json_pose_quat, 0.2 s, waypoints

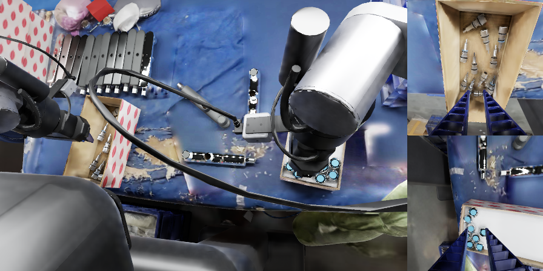R 230 -217 149, -16 22 -96, 98 -3 -17, 31. L 266 297 115, -3 8 -100, -6 -99 -8, 24. Camera 143 -204 707, 21 30 -93, 6 -96 -29
{"right": {"position": [0.230, -0.217, 0.149], "rotation": [0.138, -0.718, -0.682, -0.018], "gripper": 0.031}, "left": {"position": [0.266, 0.297, 0.115], "rotation": [0.042, -0.999, 0.031, 0.014], "gripper": 0.024}}

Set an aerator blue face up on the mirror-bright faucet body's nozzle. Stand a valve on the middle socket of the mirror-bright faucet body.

{"right": {"position": [0.233, -0.226, 0.145], "rotation": [0.138, -0.715, -0.686, -0.017], "gripper": 0.028}, "left": {"position": [0.264, 0.298, 0.103], "rotation": [0.041, -0.998, 0.032, 0.016]}}
